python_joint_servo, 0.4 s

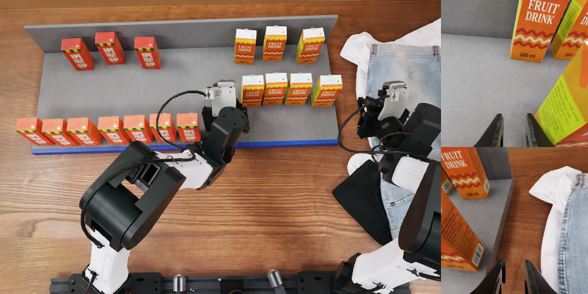R joints -24 101 36 33 -34 -8, 411 -326 86, 86 23 -46, 16 -97 -18, 12. L joints -39 120 53 40 -27 -23, 437 -12 69, 90 -16 -40, -9 -98 17, 18. Camera 38 2 901, 31 1 -95, -1 -100 -2
right.servo_j([-0.416, 1.768, 0.623, 0.584, -0.595, -0.133])
right.gripper.move(0.012)
left.servo_j([-0.688, 2.093, 0.922, 0.706, -0.470, -0.401])
left.gripper.move(0.018)

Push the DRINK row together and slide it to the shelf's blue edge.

right.servo_j([-0.330, 2.024, 0.765, 0.732, -0.613, -0.132])
left.servo_j([-0.637, 2.174, 0.990, 0.709, -0.404, -0.376])
left.gripper.move(0.012)
